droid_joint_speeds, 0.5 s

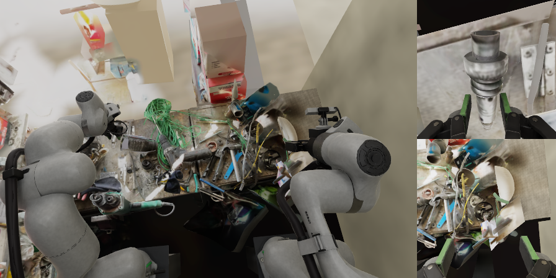R joints -3 -62 -7 -160 -3 126 -5, 350 -359 400, 47 0 -88, 0 -100 0, 86. L joints 17 38 -7 -105 10 139 14, 614 430 22, -7 3 -100, -14 -99 -2, 39. Camera 63 -32 1155, 40 -2 -92, -8 -100 -2

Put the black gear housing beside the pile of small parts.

[0.00, 0.00, 0.00, 0.00, 0.00, 0.00, 0.00, 0.00, 0.01, -0.07, -0.01, 0.00, -0.01, -0.08, 0.01, 0.48]
